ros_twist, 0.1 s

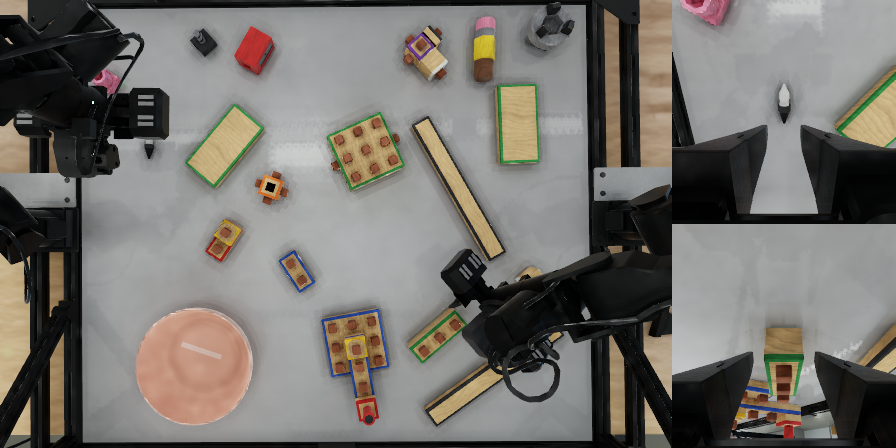R -146 -203 38, -33 38 -86, -77 -64 0, 48. L 148 305 98, 1 0 -100, -3 -100 0, 23. Camera -5 -6 716, 1 1 -100, -1 -100 -1

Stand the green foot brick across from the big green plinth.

right_twist: {linear: {x: -0.011, y: 0.008, z: -0.018}, angular: {x: 0.00, y: 0.00, z: 0.00}}
right_gripper: {position: 0.047}
left_twist: {linear: {x: 0.000, y: 0.000, z: 0.000}, angular: {x: 0.00, y: 0.00, z: 0.00}}
left_gripper: {position: 0.024}
